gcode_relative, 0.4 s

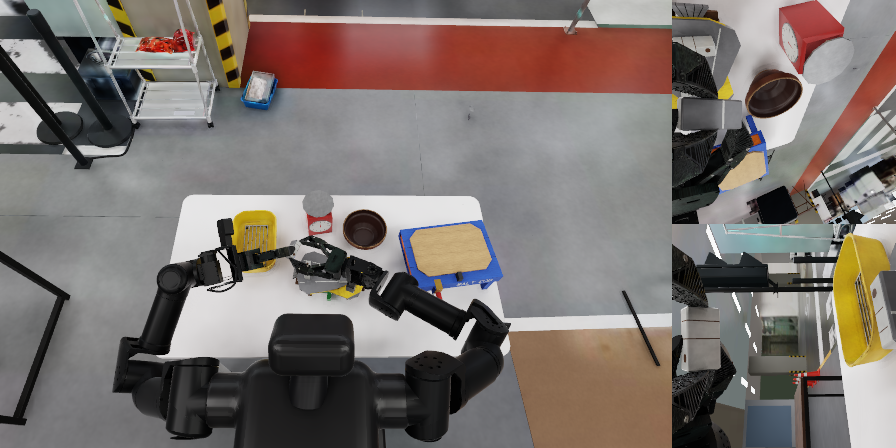R 450 74 264, 37 93 -8, -93 37 0, 58. L 446 83 269, 46 -76 -46, -24 -60 76, 30. Camera -88 -32 1374, 49 -2 -87, 0 -100 2

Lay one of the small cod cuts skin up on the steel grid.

T1 G91 G1 X0.0 Y0.0 Z0.0 A0.0 B0.0 C0.0 S45.0
T2 G91 G1 X0.3 Y0.9 Z-1.0 A0.2 B0.0 C0.2 S14.1
